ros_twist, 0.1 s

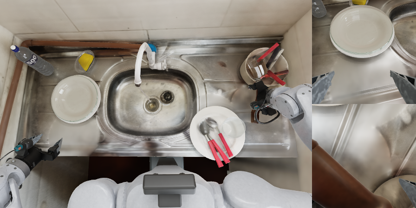R 343 -376 67, 30 6 -95, 85 43 30, 79. L 175 454 139, 61 -12 -78, -19 -98 -1, 83. Camera 150 7 880, 21 4 -98, -1 -100 -5

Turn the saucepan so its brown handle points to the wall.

right_twist: {linear: {x: -0.002, y: 0.052, z: 0.001}, angular: {x: 0.44, y: 0.21, z: -1.01}}
right_gripper: {position: 0.079}
left_twist: {linear: {x: 0.000, y: 0.000, z: 0.000}, angular: {x: 0.00, y: 0.00, z: 0.00}}
left_gripper: {position: 0.083}
